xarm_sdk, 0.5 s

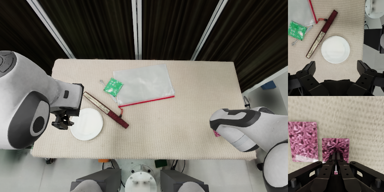R 329 -449 21, 1 -1 -100, -96 -30 -1, 1. L 337 249 317, 3 1 -100, -100 2 -3, 85. Camera 187 -7 874, 36 -1 -93, 2 -100 1
right.set_servo_cartesian([328.6, -449.4, 21.3, -179.4, -0.8, -72.8])
right.set_gripper_position(14)
left.set_servo_cartesian([337.2, 249.1, 317.4, -178.3, 0.6, -91.4])
left.set_gripper_position(849)

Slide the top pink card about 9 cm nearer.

right.set_servo_cartesian([298.1, -439.1, 16.2, -180.1, 0.0, -72.7])
right.set_gripper_position(3)
